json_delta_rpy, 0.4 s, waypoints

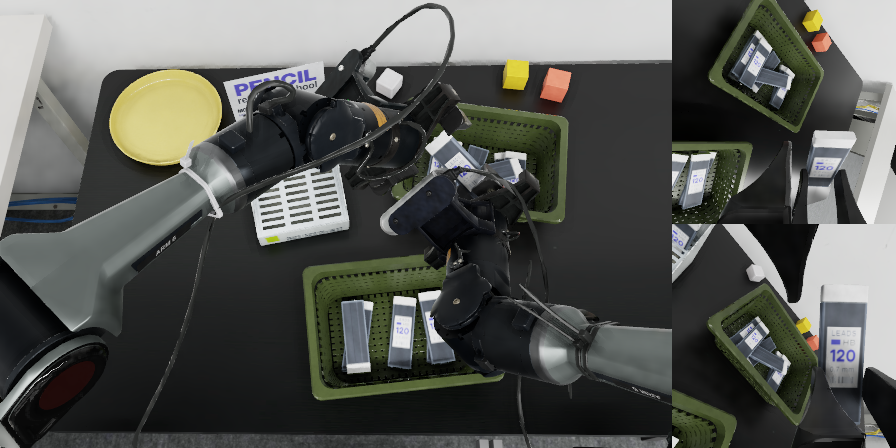R 323 -142 228, 86 -16 -49, 28 -65 70, 31. L 360 -93 265, 36 -61 -71, 28 -66 70, 75. Camera -3 0 847, 42 2 -91, -2 -100 -4

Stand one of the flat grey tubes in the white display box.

{"right": {"position": {"x": 2.4, "y": -3.8, "z": 3.0}, "rotation": {"roll": -0.3, "pitch": -1.0, "yaw": -0.8}, "grip": 0.21}, "left": {"position": {"x": 1.0, "y": 0.4, "z": 0.4}, "rotation": {"roll": 0.2, "pitch": -0.3, "yaw": 0.0}}}
